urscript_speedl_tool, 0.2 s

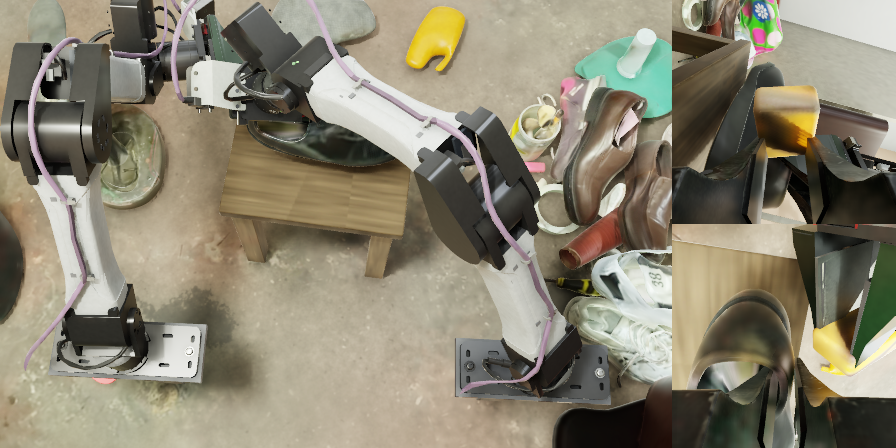R -85 930 481, -37 87 31, -1 -34 94, 13. L -110 924 526, 97 17 18, 13 -97 23, 30. Camera 1292, 0 95 30, 100 0 0

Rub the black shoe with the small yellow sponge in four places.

speedl(in_tool([0.007, -0.009, 0.003, 0.01, 0.02, -0.03]), a=5) # right
rq_move(255) # right
speedl(in_tool([0.031, 0.008, 0.016, 0.09, -0.05, 0.01]), a=5) # left
rq_move(203) # left
